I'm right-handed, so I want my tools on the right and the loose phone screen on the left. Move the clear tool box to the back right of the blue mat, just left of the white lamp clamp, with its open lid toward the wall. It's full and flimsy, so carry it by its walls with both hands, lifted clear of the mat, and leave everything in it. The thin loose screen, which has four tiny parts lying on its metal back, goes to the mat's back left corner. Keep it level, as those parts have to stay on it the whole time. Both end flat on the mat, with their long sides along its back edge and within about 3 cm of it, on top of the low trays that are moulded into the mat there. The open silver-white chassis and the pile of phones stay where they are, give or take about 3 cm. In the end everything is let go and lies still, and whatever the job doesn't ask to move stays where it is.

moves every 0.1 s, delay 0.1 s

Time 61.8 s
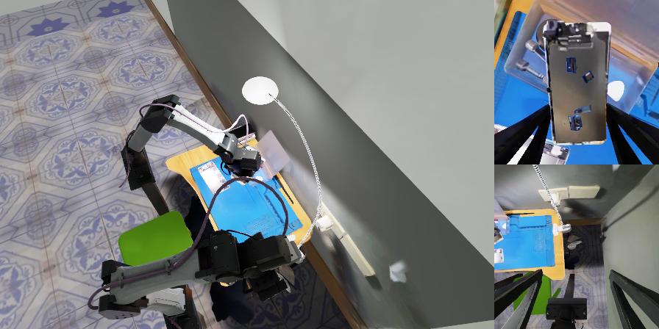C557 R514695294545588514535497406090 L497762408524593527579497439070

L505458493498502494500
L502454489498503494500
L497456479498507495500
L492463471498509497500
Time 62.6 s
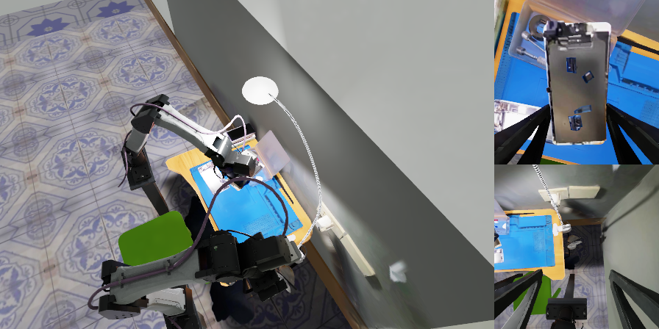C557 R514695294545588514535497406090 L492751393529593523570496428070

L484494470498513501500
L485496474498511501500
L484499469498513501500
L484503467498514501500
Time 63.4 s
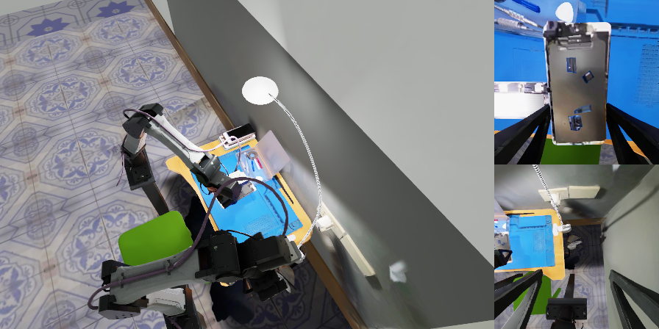C557 R514695294545588514535497406090 L482756376529594518552500415070

L492512477498510501500
L493515483499508502500
L494517486499507502500
L494515489499506502500
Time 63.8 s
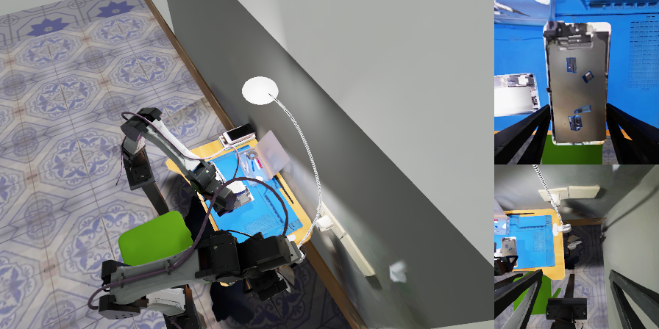C557 R514695294545588514535497406090 L479760370529594516545501411070

L496513491498505502500
L498511493498504501500
L499512493498503501500
L498511494499503501500
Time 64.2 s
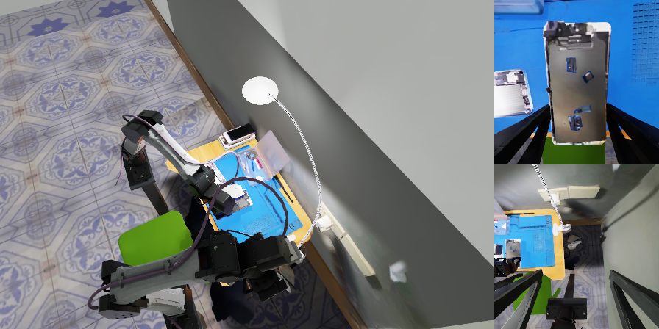C557 R514695294545588514535497406090 L479762369529594515544501410070

L498511495498503501500
L498511496498502501500
L499510497
L500508497
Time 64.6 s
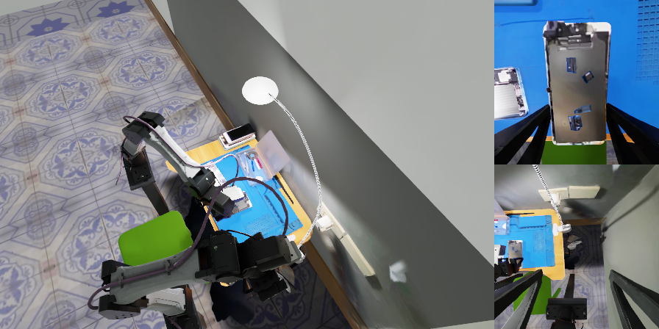C557 R514695294545588514535497406090 L479765368529595515543501410070

L500507497
L499506497
L499505498
L498505498
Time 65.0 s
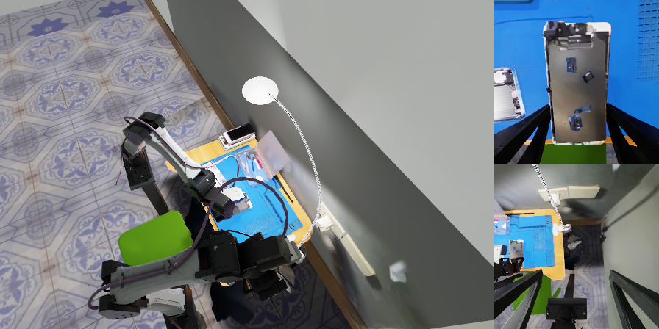C557 R514695294545588514535497406090 L479765368530594514543500410070

L498504498
L498504498
L498504498
L498504498
L498504498
L498504498
L498504498
L499503498
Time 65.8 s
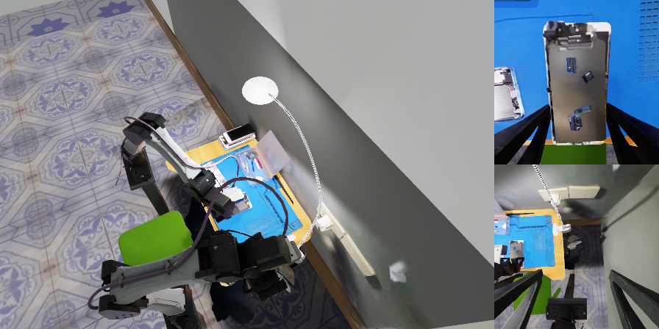C557 R514695294545588514535497406090 L479766368529595514543500410070

L500502499
hold
hold
hold
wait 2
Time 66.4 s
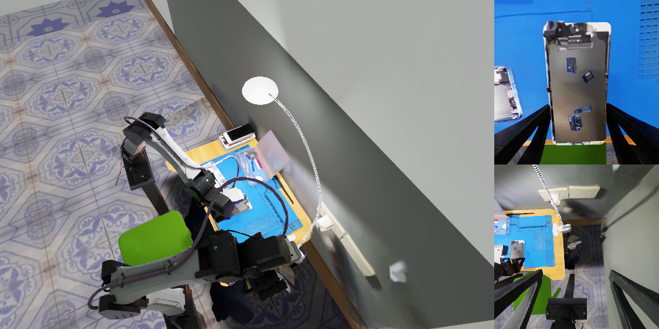C557 R514695294545588514535497406090 L479766367529595513542499409070

hold
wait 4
L500502500
L500504500
L500505500
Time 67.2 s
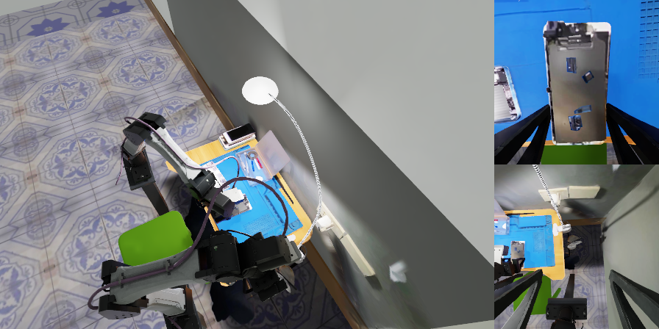C557 R514695294545588514535497406090 L478767367529595513541500409070

L500506500
L500504500500500499520
L501502499500500499520
L501503498499500499514
